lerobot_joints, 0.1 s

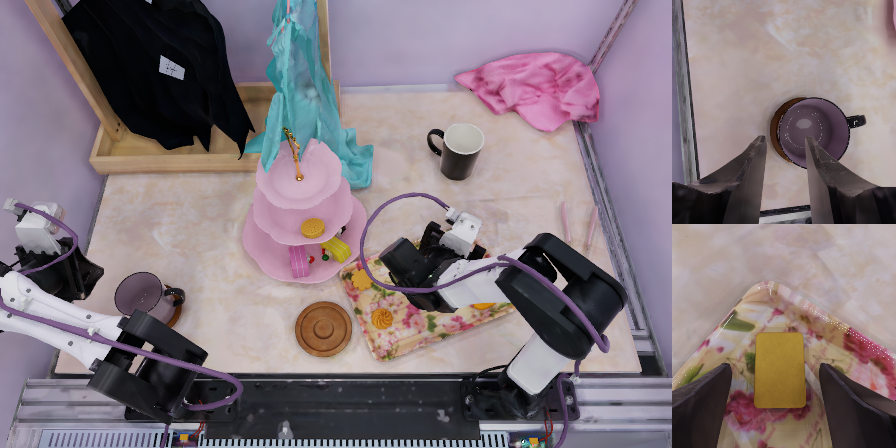R joints 45 93 31 -1 67 62, 286 -221 30, 77 -52 -37, -56 -83 0, 66. L joints 68 62 61 -73 52 64, 175 432 206, 79 -13 -60, -11 -99 8, 29. Camera -180 -23 954, 50 4 -86, 1 -100 -5
{"right_j1.pos": 45.0, "right_j2.pos": 92.9, "right_j3.pos": 30.6, "right_j4.pos": -1.3, "right_j5.pos": 66.6, "right_j6.pos": 61.7, "right_grip.pos": 75, "left_j1.pos": 67.8, "left_j2.pos": 62.4, "left_j3.pos": 61.1, "left_j4.pos": -72.7, "left_j5.pos": 51.5, "left_j6.pos": 63.8, "left_grip.pos": 33}

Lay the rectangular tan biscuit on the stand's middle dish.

{"right_j1.pos": 44.6, "right_j2.pos": 93.5, "right_j3.pos": 30.1, "right_j4.pos": -1.3, "right_j5.pos": 64.5, "right_j6.pos": 61.7, "right_grip.pos": 29, "left_j1.pos": 67.8, "left_j2.pos": 62.4, "left_j3.pos": 61.1, "left_j4.pos": -72.7, "left_j5.pos": 51.5, "left_j6.pos": 63.8, "left_grip.pos": 34}
